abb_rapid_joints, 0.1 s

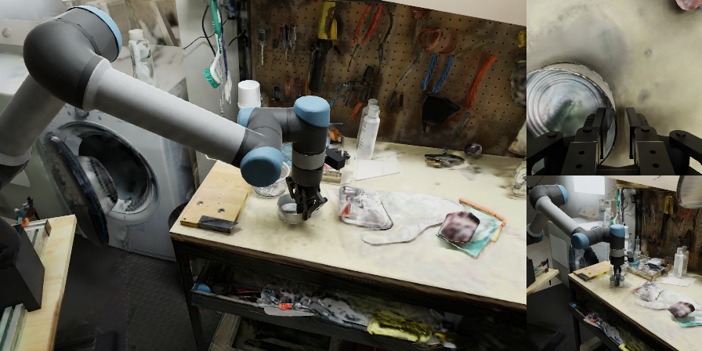R joints -204 -43 69 -116 -90 -39, 752 -188 39, 0 0 -100, 26 -97 0, 15. Camera 391 -807 668, 30 75 -59, 93 -37 0
MoveAbsJ [-204.0,-42.9,69.0,-116.1,-89.9,-38.8], vmax, fine, tool0;
g_MoveTo 15.2;

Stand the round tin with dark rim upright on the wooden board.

MoveAbsJ [-203.9,-43.1,68.8,-115.8,-89.9,-38.7], vmax, fine, tool0;
g_MoveTo 0.2;
